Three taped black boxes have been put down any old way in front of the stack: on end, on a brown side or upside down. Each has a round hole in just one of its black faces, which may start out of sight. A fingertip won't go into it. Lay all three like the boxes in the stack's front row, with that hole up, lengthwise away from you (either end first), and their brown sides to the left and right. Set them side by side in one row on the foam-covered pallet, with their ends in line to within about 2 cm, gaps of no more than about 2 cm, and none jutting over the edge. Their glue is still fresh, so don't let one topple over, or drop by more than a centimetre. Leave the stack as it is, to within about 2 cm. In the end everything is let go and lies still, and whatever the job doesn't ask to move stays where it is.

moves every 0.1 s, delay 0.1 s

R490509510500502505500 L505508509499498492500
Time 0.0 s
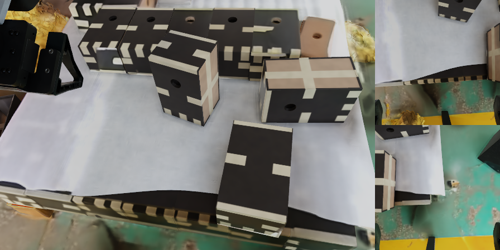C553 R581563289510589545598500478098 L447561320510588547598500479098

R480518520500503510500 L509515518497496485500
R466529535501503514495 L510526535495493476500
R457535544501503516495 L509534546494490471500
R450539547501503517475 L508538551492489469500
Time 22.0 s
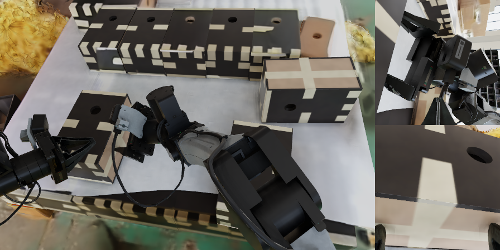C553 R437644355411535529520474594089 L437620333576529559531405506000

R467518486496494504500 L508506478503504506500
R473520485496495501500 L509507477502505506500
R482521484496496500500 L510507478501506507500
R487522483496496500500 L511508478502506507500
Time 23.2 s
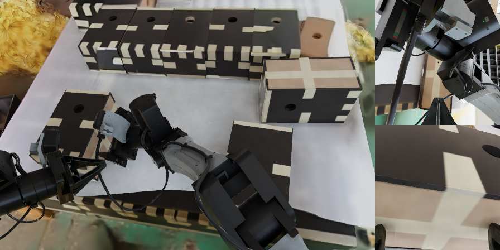C553 R428647353409532525518476595089 L444623321578535551538408504000

R501506496
R501505496
R501505496
R501505496
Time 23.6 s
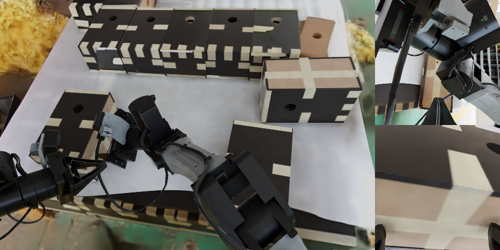C553 R428647353409532525518476595089 L444623321579535551538408504000

R501505496
R501505497
R501505497
R501504498
R501504499
R501504499
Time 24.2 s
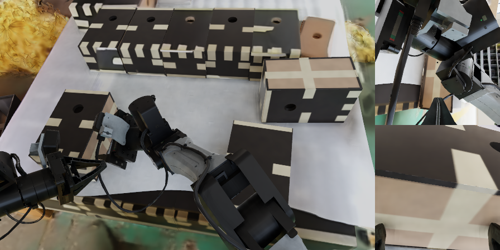C553 R428648352408533523516477596089 L444623321578535552538408504000

R501502501
R501501503
R501501503
R501501503
R501501503
R501501503
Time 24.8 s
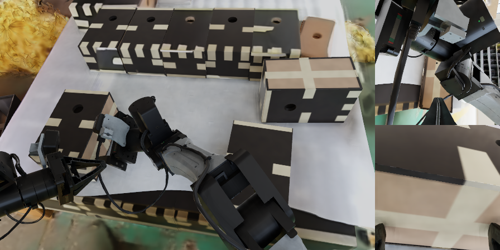C553 R428648351408533522515478596089 L444623321578535552538408504000

R501500503
R502497505
R513500510500503500500 L507503494498503501500
R524504514500504499500 L514505487496505501500
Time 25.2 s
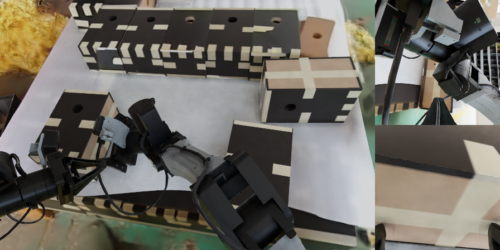C553 R428650350408534522515479597089 L444623321578535551538408504000

R534500511500504499500 L520507483496507503500
R539485511503504500500 L523508482496509504500
R536455517506504501500 L526509484496510505500
R530442519509504500500 L527510485496510505500
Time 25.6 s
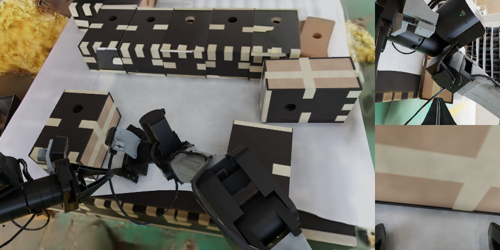C553 R436659347411540521516484597089 L450625315581539544540409507000

R534425511511504500500 L528511487495510505500
R542414502512504500500 L528511490494510505500
R554411498513504500500 L528511492493510505500
R562415497513504500500 L528511493493509505500
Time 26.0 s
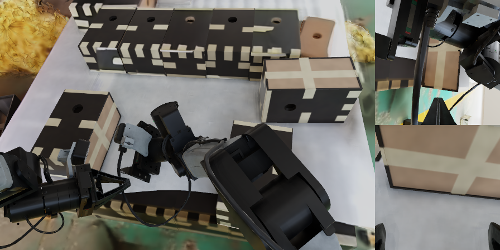C553 R447645341413544523515481597089 L459628312583545534547412503000

R568427493512504499500 L528511496494509505500
R570435488512503499500 L528512497493509505500
R570441484511502499500 L527512500493508505500
R570444482511501499500 L527512501494508506500
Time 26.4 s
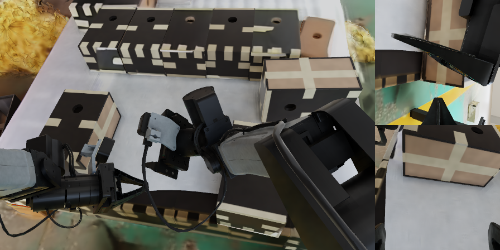C553 R469630334416547528518475595089 L468631311583550523552415498000

R572447481512501498500 L527513503494508506500
R572451481512500498500 L526514506494508505500
R574456481513500498500 L525514510494507505500
R574460481514499498500 L525512515496507505500
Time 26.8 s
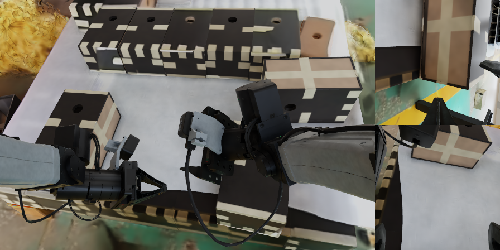C553 R492620326420550532519471594089 L476634311582555513556418495000

R575466481515499497500 L525511517497507505500
R575470482516498497500 L525512518498507505500
R576478483516498496500 L525512518498506505500
R576485484516498495500 L525512518497505504500
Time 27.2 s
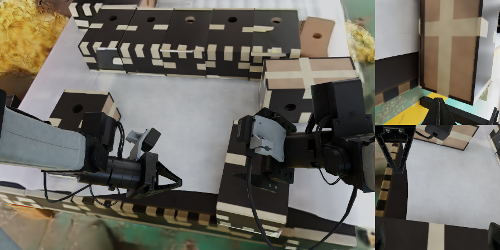C553 R518616318423553536520468592089 L484637316580559505559420491000

R573496486515499494500 L525512518497503503500
R570505488514499494500 L525513519497501502500
R558522491510501495500 L524513518497500502500
R549539494506502496500 L524513518497500502500
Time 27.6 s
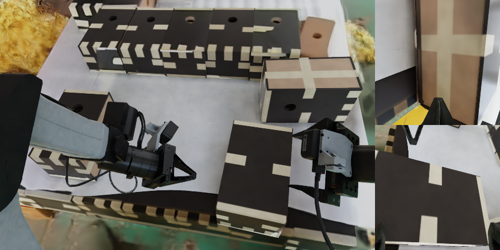C553 R541621313428556540521462590089 L491640321580561502560421489000

R526555498502503498500 L523513517
R510561503502503500500 L523513517
R499549503 L519512513
R495536502498503502500 L516511511
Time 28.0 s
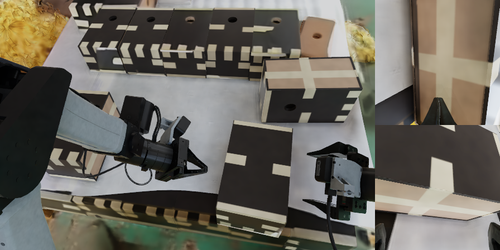C553 R546642313429557542522460589089 L497643325579561502561421489000

R491517506 L517511507
R489508508500503501500 L520513505
R491503507500503501500 L520513502499501501500
R494501506499503501500 L517512502
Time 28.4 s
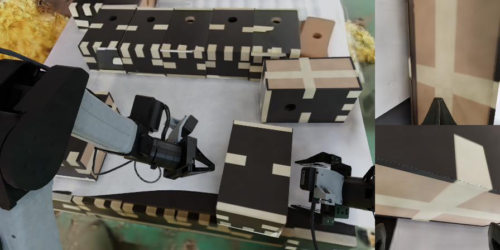C553 R541648316429556543520458588089 L501646326579561502561421489000

R499500504499503501500 L513509503
R501498504 L511507504500500500500
R503497504 L510506504
R503496504 L508506502
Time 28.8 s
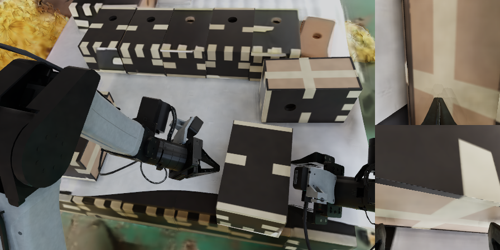C553 R540649316429556542521459589089 L503646327580560503560421488000

R504496504 L507507499
R504496504 L507507500
R504496504 L507507500
R504496504 L505505501
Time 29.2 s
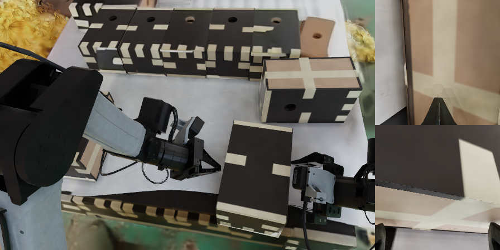C553 R540649316429556543521459589089 L504648326579561502561421489000

R504496502 L503501503
R504497502 L502500503
R503497501
R502497501
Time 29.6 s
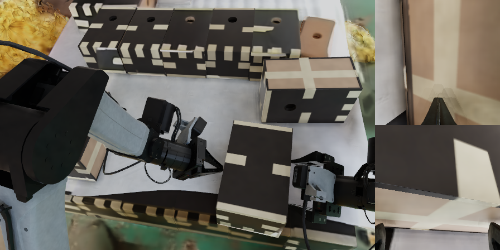C553 R540649317429556543522460589089 L504648327579561502561421489000

R502497501
R502497502
R502497502
R502497501
R502497501
R501497501
R501497501
hold
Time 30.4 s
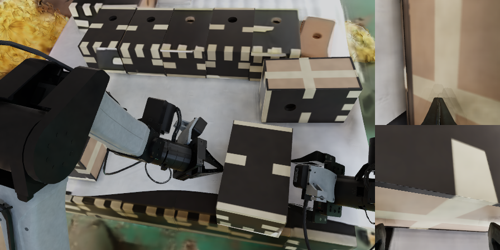C553 R540648317430556544523460589089 L504648327579561502561422489000

hold
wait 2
R498501500500502497500 L504500499502502500500
R497502501500504494500 L509500498504503500500
R491496501501501497500 L512498493503504498500
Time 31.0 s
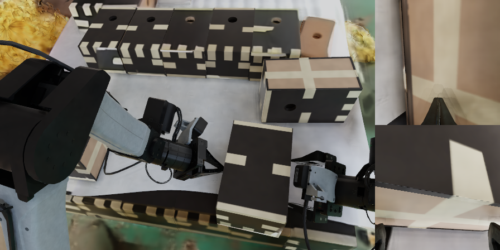C553 R541648317432557546524457587089 L506648327579561502560422486000

R484490501502497501500 L512496488500505496500
R475485499503492506500 L516492480497508493500
R468482497503489509500 L523488473496511490500
R463480495504487511500 L528484468495513488500
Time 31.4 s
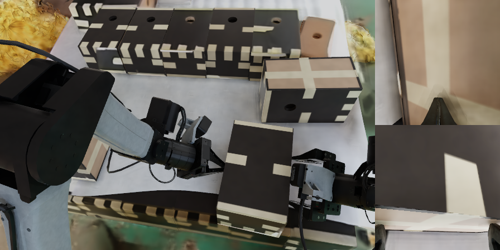C553 R540646317433557547524456587089 L507648327580560502560422484000

R457477493505484513500 L532481464494515486500
R456466494506484515500 L534462468498516483500
R455454496508483516500 L537443471501518480500
R452445499508483516500 L533434476504518480500
